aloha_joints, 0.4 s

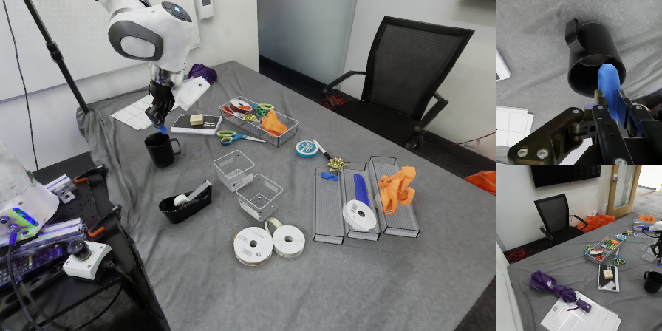R joints -31 5 25 -138 18 123 -145, 411 20 180, -26 32 -91, -81 -58 3, 17. Camera 266 -730 624, 39 63 -68, 82 -57 -5
[-0.542, 0.080, 0.441, -2.408, 0.323, 2.144, -2.534, 0.19]

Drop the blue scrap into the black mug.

[-0.572, 0.223, 0.443, -2.369, 0.403, 2.080, -2.652, 0.00]
